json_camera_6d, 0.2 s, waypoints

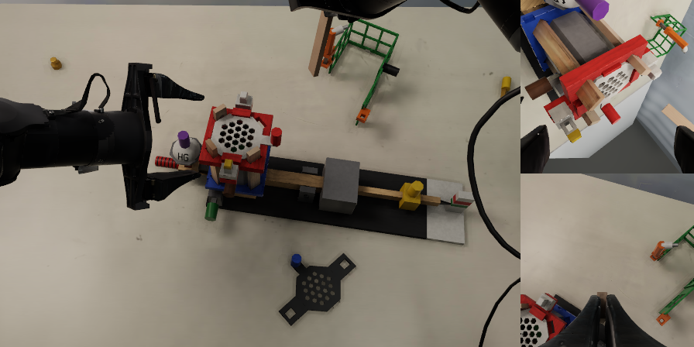R 85 -197 544, -31 -9 95, 93 -25 28, 6. L -88 -46 583, 73 -8 68, 6 -98 -18, 89. Camera 705, 1 -44 -90
{"right": {"position": [0.085, -0.197, 0.544], "rotation": [-0.210, -0.965, -0.157, 0.927, -0.247, 0.281], "gripper": 0.006}, "left": {"position": [-0.088, -0.046, 0.583], "rotation": [-0.682, -0.168, 0.712, 0.059, -0.983, -0.176], "gripper": 0.089}}

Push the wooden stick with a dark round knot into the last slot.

{"right": {"position": [0.032, -0.169, 0.540], "rotation": [-0.377, -0.908, -0.183, 0.871, -0.415, 0.264], "gripper": 0.000}, "left": {"position": [-0.088, -0.046, 0.583], "rotation": [-0.682, -0.168, 0.712, 0.059, -0.983, -0.176], "gripper": 0.090}}
